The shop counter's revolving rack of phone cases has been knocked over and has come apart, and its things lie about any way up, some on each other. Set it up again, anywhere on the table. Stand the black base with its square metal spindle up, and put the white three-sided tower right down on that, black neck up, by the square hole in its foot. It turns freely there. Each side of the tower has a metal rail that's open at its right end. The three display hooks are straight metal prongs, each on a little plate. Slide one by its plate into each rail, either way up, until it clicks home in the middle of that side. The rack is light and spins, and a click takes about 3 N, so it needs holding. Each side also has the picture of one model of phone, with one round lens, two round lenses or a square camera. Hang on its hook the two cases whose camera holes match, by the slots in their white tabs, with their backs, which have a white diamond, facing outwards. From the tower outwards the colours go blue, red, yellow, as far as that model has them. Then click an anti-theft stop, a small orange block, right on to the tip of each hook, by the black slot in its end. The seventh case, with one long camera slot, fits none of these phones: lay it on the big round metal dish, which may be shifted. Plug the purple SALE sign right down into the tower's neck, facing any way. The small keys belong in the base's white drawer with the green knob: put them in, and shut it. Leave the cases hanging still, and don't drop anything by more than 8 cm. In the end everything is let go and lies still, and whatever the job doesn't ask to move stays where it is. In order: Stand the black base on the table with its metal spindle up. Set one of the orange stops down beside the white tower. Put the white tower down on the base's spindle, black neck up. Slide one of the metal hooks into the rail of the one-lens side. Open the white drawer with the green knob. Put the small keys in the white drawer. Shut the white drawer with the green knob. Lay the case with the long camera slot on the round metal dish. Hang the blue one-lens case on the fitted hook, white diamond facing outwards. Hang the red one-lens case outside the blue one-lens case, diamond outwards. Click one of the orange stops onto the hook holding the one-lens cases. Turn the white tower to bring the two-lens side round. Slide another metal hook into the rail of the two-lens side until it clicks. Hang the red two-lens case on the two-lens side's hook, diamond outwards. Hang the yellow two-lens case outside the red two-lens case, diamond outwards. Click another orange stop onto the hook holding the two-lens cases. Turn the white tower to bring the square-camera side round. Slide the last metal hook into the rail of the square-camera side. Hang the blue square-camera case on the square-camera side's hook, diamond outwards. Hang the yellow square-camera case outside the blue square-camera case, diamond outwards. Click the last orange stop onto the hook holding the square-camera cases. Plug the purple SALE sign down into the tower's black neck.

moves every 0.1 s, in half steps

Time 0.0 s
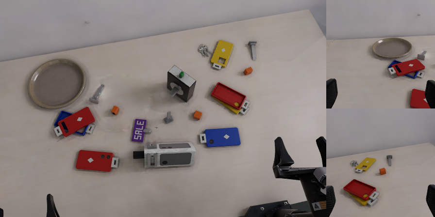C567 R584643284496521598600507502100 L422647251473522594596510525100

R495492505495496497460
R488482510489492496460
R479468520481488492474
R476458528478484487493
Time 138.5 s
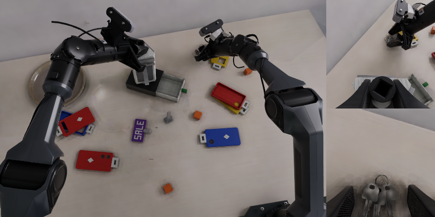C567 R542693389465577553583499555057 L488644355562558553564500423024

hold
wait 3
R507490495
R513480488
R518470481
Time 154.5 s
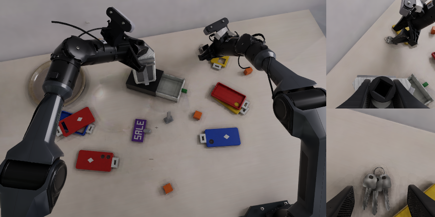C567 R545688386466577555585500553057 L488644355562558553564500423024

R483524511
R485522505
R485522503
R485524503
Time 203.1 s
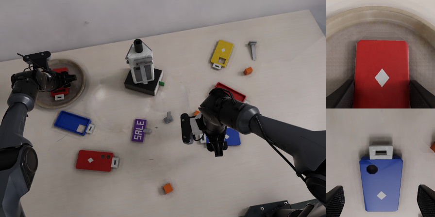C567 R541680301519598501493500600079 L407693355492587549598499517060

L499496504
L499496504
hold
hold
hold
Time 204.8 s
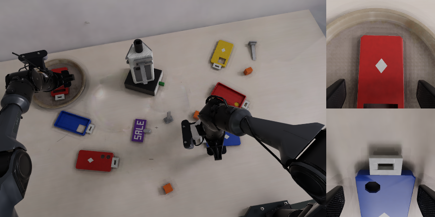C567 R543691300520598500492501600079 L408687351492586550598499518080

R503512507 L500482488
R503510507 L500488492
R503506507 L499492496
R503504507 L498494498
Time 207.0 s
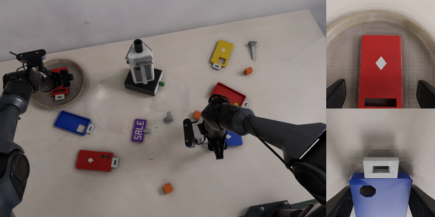C567 R544689301520598501493501600059 L408685350492586550598499518080

R477414503504498509490
R460406508509500516490
R439416510513502527490
R422428510515502534490
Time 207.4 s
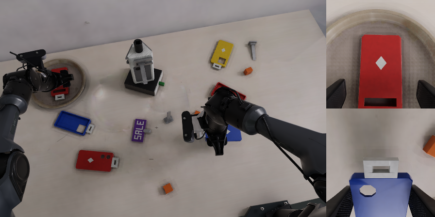C567 R539677301511599504494496600059 L408685350492586550598499518080

R425446507514502531490
R418450510515502534490
R409450516518504541490
R415452515517504536490
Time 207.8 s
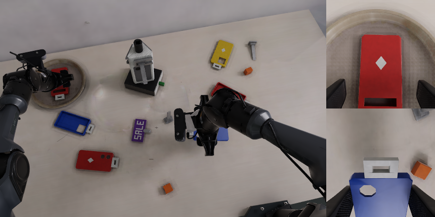C567 R529673301496599510497490599059 L408685350492586550598499518080

R411450514519504539490
R407446513518506542490
R418450514517506538490
R416446511514508540490
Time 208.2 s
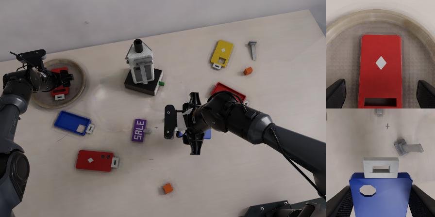C567 R517668303478596517502483599059 L408685350492586550598499518080

R412444510514510542490
R423448508513508537490
R419444508514510540490
R415438507513512544490
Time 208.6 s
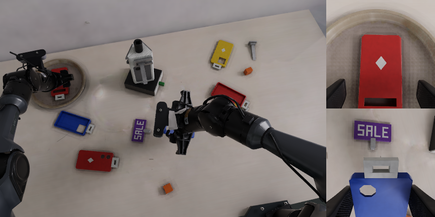C567 R506664303462590523510479597059 L408685350492586550598499518080

R429444506511510537490
R427440507510512541490
R421434508511516545490
R414428509512520551490
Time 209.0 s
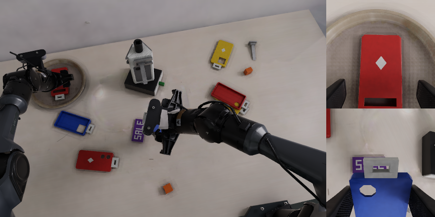C567 R496658304448580530521478595059 L408685350492586550598499518080

R414424509511522555490
R422426512509524555490
R428430514507526553490
R436440515506528548490
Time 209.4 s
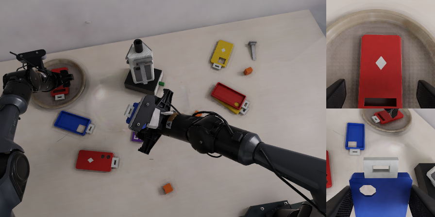C567 R484650305433562541540483590059 L408685350492586550598499518080

R444452515505530546490
R454464515503534544490
R462472517501536543490
R472484517502538539490
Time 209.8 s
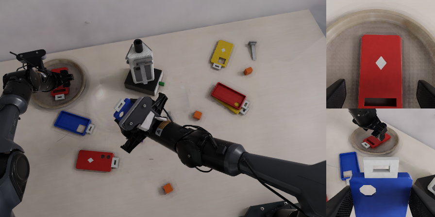C567 R477648306430547554558492581059 L408685350492586550598499518080

R482494519501542537490
R494506519501544533490
R504516519502546529490
R519526518505548524490
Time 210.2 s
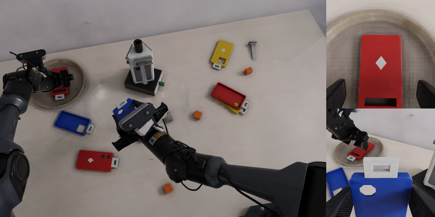C567 R477653309440537570577502564059 L408685350492586550598499518080

R529532516508550520490
R541536517513550515490
R548536516516550511490
R553528521521548506490
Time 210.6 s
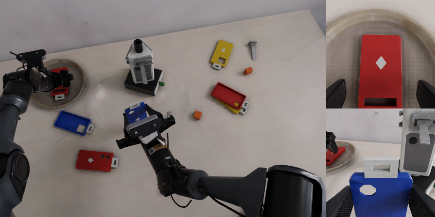C567 R483661311457531585590503544059 L408685350492586550598499518080

R554522526524546503490
R539500539526538503490
R521482545523528505490
R511472545521520506490
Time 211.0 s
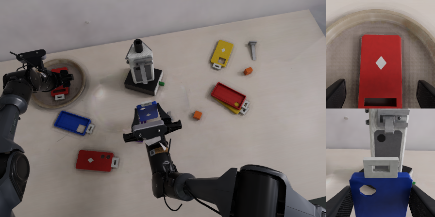C567 R491666316478520595597498523059 L408685350492586550598499518080

R507472534515512507490
R500476531509506504490
R492478527507502506490
R488478526507500506490
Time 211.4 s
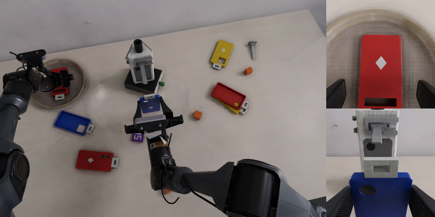C567 R493665320482517597598498518059 L408685350492586550598499518080

R485480523505500503490
R483480521505498503490
R481482521
R481484521
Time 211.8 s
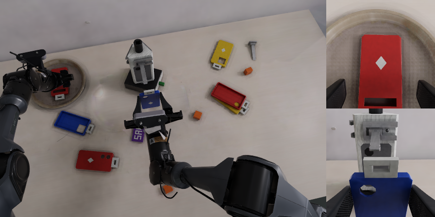C567 R493664324483516597598498517059 L408685350492586550598499518080

R482486517
R483486511
R485486505
R485486503
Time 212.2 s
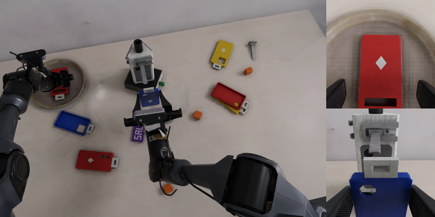C567 R492664325483515597598498518059 L408685350492586550598499518080

R485484503
R487488503
R493492503
R498496502
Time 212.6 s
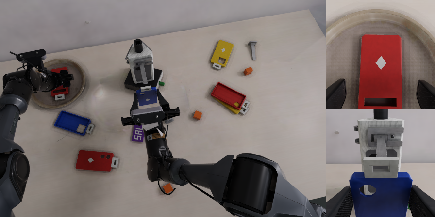C567 R490663325482514597598499519059 L408685350492586550598499518080

hold
hold
R498498508
R497498514
R497500514
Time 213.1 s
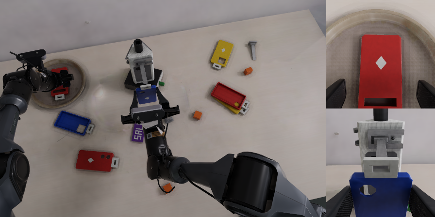C567 R490662327482514597598499519059 L408685350492586550598499518080

R498502512
R498504508
R498502508
R498502508
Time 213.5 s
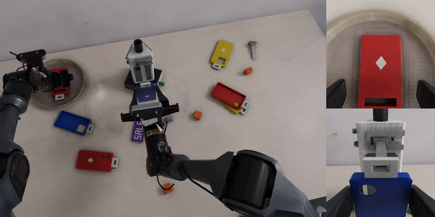C567 R490662328482514597598499519059 L408685350492586550598499518080

R498500510
R498500512
R498502510
R499502504
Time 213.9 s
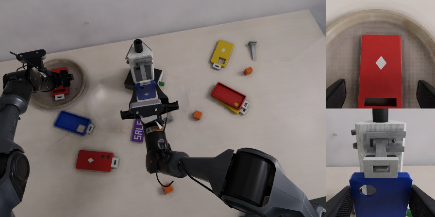C567 R490662330482514597598499519059 L408685350492586550598499518080

hold
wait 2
R498500512
R495500523502498498490
R493500531
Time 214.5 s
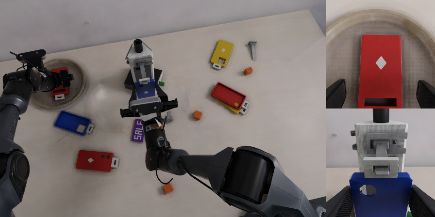C567 R489662332481514597598499519059 L408685350492586550598499518080

R494500529
R495498523
R497500514
R498500512
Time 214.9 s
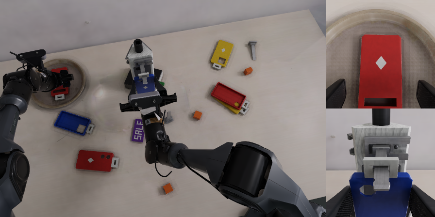C567 R488662336481513597598498520059 L408685350492586550598499518080

R497500514
R497500516
R496498518
R497500514
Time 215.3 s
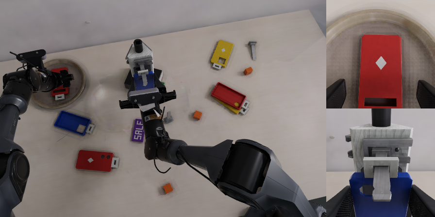C567 R488662339481513597598498520059 L408685350492586550598499518080

R498500508
hold
hold
hold
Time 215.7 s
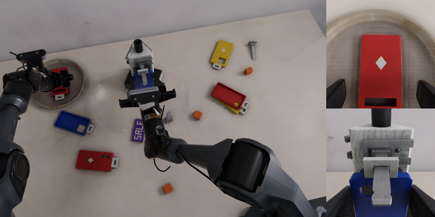C567 R488662339481514597598498520059 L408685350492586550598499518080

R500500500500500500522
R500500500500500500522
R500500500500500500518
hold
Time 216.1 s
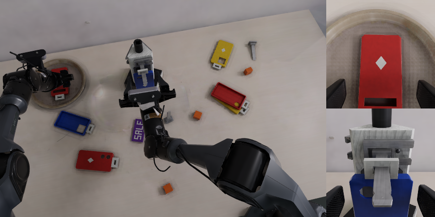C567 R488662339481513597598498520080 L408685350492586550598499518080

hold
hold
hold
R501500484
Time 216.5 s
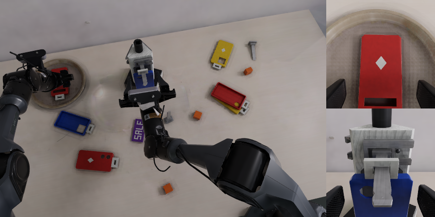C567 R488662339481513597598498520080 L408685350492586550598499518080

R505498468
R509496449
R514488433
R525488438494498499500
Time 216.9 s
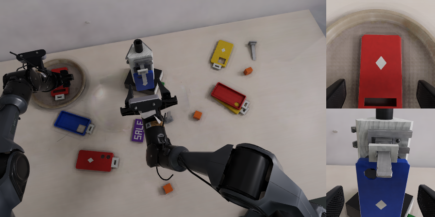C567 R489663332479515597598495521080 L408685350492586550598499518080

R537492448487496495500
R554504487478494487500
R563514519472492480500
R554516527475494483500
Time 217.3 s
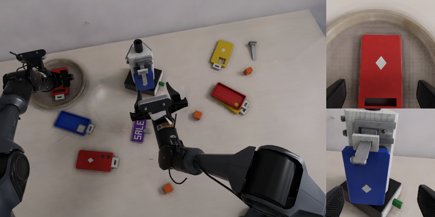C567 R497664331478528593596491525080 L408685350492586550598499518080

R554516534475490481500
R556518536474486478500
R549516531477486481500
R555520528477484481500
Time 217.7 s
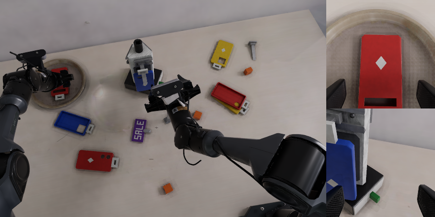C567 R506667337477543587593485533080 L408685350492586550598499518080

R560522527473480480500
R553518521477482483500
R559518518477480483500
R567520514475478483500
